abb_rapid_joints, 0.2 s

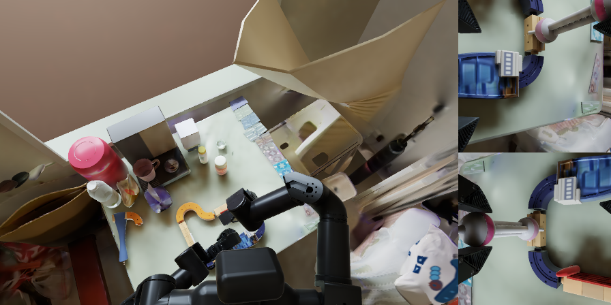R joints -98 -8 125 -112 -28 72 45, 386 -87 181, 19 -32 -93, 86 51 0, 43. L joints 12 33 -42 -128 -2 51 -16, 240 -12 86, 31 -56 -77, -87 -49 0, 99. Camera 64 28 1450, 42 1 -91, 0 -100 -1
T_ROB_R: MoveAbsJ [-97.9,-8.0,125.2,-111.7,-27.6,72.0,44.6], vmax, fine, tool0;
T_ROB_R: g_MoveTo 43.0;
T_ROB_L: MoveAbsJ [12.2,32.6,-41.9,-128.0,-1.9,50.9,-15.8], vmax, fine, tool0;
T_ROB_L: g_MoveTo 98.8;

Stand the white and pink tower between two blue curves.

T_ROB_R: MoveAbsJ [-96.7,-8.8,124.7,-112.0,-24.4,72.4,46.6], vmax, fine, tool0;
T_ROB_R: g_MoveTo 2.4;
T_ROB_L: g_MoveTo 98.3;
